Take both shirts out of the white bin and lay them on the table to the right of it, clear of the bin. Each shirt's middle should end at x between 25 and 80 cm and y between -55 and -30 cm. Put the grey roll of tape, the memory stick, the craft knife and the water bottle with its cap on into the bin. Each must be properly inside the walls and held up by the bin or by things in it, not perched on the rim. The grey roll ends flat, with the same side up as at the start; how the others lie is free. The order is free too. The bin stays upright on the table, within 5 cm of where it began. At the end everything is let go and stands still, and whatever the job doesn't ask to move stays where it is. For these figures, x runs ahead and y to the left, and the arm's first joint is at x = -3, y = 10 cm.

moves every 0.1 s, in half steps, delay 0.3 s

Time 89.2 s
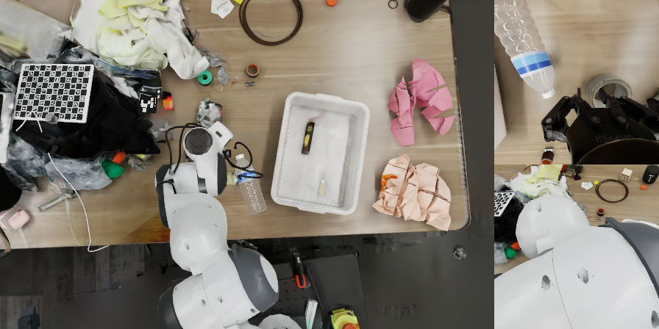C585 R469835287500600500400500495046e487686208

R498494498
R500494498
R501496496
R501496496
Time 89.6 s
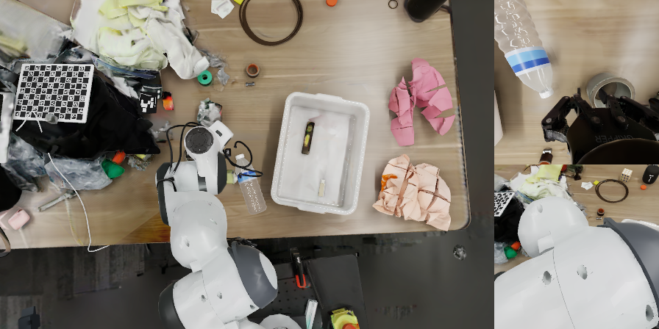C585 R469835288500600500400500494046e487687209

R501496496
R501496496
R501496496
R501496496
R501496496
R501496496
R501496496
R501496496
R503498496
R503498496
R503500496
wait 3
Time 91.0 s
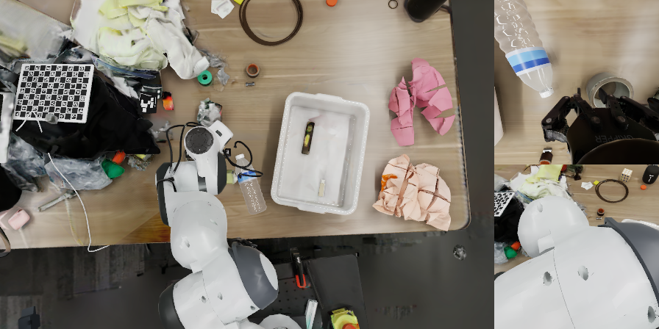C585 R469835288500600500400500494046e487687209

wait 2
R500500500500500498460
R500500500500500498460
R500500500500500498460
R500500502500500498466
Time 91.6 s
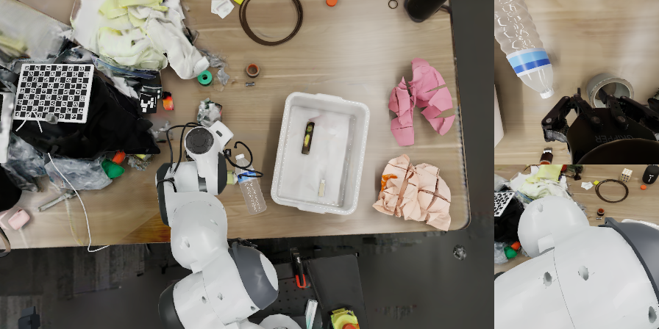C585 R469835288500600500400500495043e487686209

R502500502500500498476
R504500503500500500485
R504500503500500500492
R502500500500500500492
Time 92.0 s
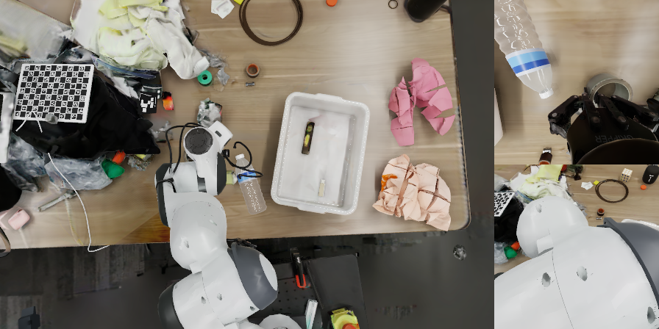C585 R468835287500600500400500494008e487686209

R502500500500500500492
hold
hold
hold
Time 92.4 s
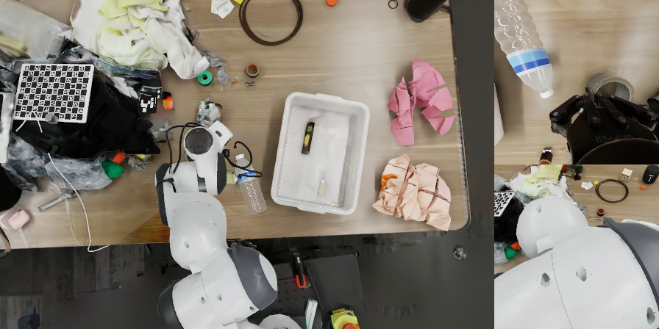C585 R469835288500600500400500494008e487686208

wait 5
R519474498
R536446493
R570418486
R595398477
R609388465
R615386456495496503492
R603396456495496503492
R588410457495496503492
